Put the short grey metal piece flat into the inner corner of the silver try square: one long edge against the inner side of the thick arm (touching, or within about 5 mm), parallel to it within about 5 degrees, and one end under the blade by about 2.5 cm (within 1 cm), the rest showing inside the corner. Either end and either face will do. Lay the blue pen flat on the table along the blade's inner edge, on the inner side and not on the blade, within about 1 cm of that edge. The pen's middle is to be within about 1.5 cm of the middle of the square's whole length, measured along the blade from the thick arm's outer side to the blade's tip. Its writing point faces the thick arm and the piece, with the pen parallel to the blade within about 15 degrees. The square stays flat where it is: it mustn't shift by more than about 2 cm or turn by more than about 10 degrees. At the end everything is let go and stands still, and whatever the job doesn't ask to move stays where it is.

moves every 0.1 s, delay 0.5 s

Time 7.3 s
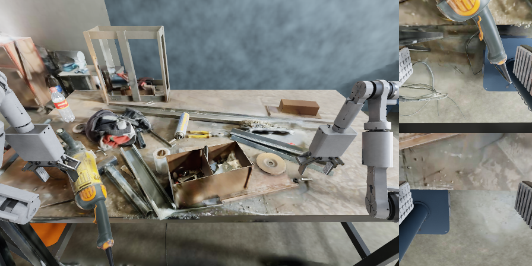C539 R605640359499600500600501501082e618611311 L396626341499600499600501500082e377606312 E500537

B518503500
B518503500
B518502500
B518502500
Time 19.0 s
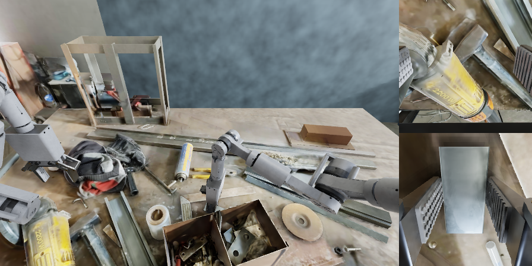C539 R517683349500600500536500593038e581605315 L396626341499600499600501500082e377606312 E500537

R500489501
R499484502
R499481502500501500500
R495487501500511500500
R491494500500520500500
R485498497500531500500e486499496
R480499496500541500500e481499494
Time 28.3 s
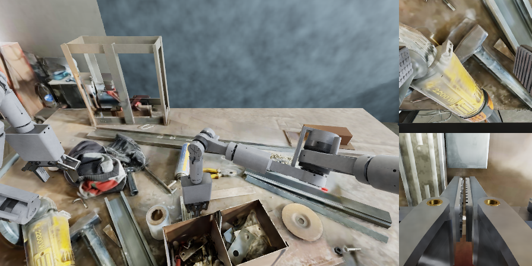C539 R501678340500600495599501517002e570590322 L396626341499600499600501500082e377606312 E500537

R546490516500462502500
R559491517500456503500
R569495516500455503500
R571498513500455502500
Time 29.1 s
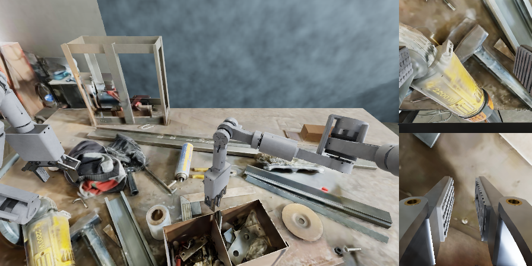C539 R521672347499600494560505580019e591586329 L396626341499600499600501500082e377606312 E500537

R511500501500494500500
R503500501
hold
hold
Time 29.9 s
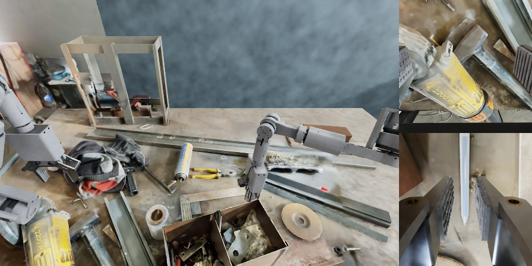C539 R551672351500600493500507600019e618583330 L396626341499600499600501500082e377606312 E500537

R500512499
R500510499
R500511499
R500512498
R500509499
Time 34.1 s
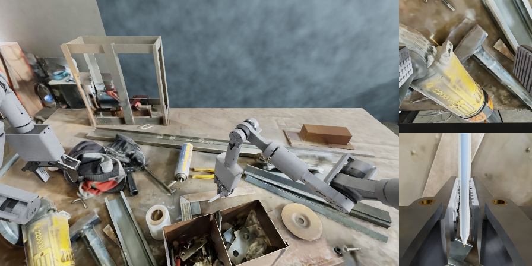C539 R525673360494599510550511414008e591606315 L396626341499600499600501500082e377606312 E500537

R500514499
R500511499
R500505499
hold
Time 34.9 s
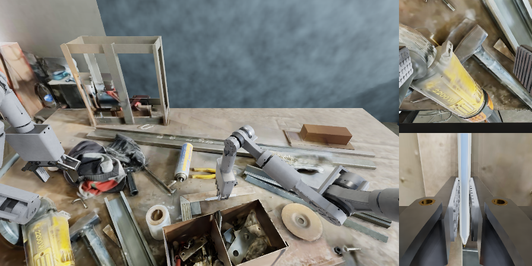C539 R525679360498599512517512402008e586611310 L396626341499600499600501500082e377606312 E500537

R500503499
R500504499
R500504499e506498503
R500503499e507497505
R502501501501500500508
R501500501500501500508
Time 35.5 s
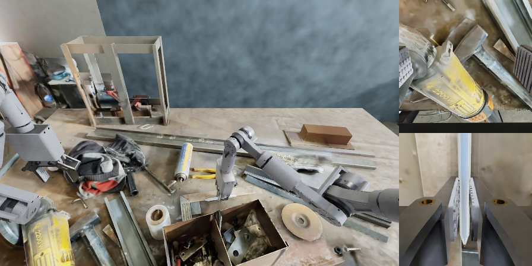C539 R525680360498599512517512402008e586611310 L396626341499600499600501500082e377606312 E500537

R500500501500500500506
hold
R500494500500500500508
R500489500500500500508
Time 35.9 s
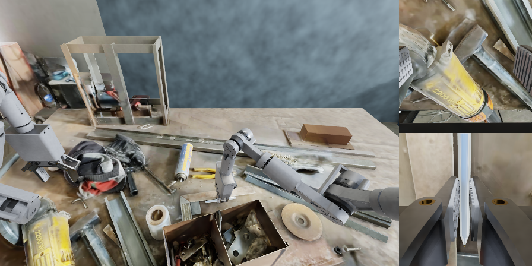C539 R524681359498599512517512402009e587611311 L396626341499600499600501500082e377606312 E500537

R499481501500497500506
R499474501500494500500e504487514
R496467503499483500500e505480520
R496464505498474499500
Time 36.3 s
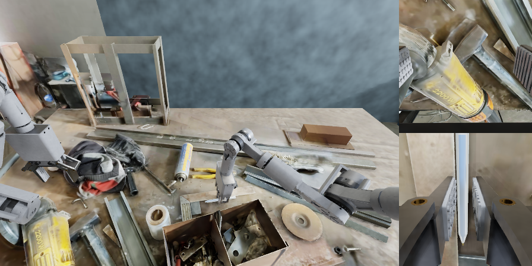C539 R525681359498599512517512402015e587610311 L396626341499600499600501500082e377606312 E500537

R493456508498465499500
R492449508497458498500
R492446509498456497540
R491445509499456497540
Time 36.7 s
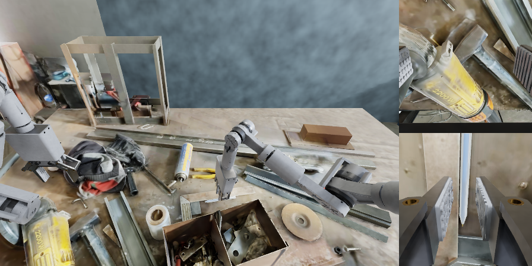C539 R524672359497599510525511404020e588606315 L396626341499600499600501500082e377606312 E500537

R492451508499461497540
R493456508500466497530e481464511
R495470505500477498518e486477505
R495482502500487499510
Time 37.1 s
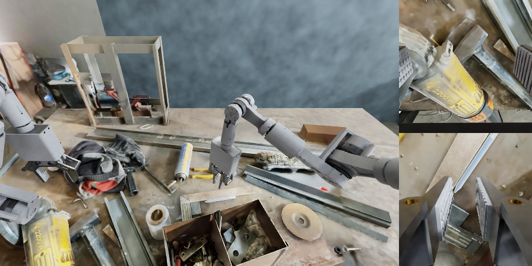C539 R521653361495600503574506433025e587592326 L396626341499600499600501500082e377606312 E500537

R498492502500494499500
R500498501
hold
hold
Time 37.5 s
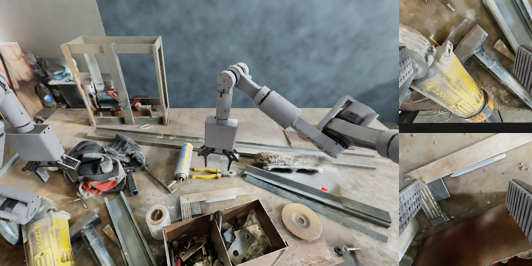C539 R519634364499600500598501482073e581575333 L396626341499600499600501500082e377606312 E500537

hold
hold
hold
hold
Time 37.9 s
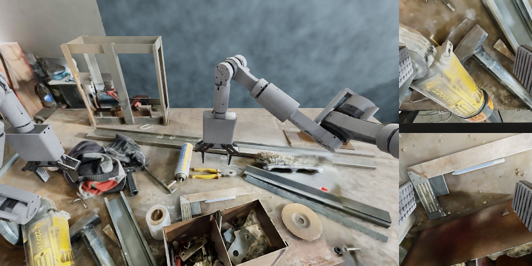C539 R518631364500600500600500490078e579572333 L396626341499600499600501500082e377606312 E500537

hold
hold
hold
hold
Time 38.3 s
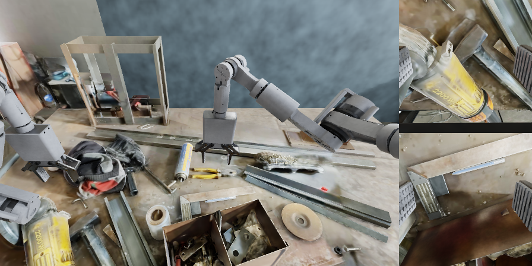C539 R518631364500600500600500490078e579572333 L396626341499600499600501500082e377606312 E500537

hold
hold
hold
hold
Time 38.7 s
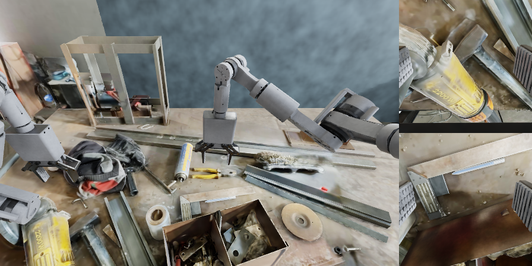C539 R518631364500600500600500490078e579572333 L396626341499600499600501500082e377606312 E500537

done
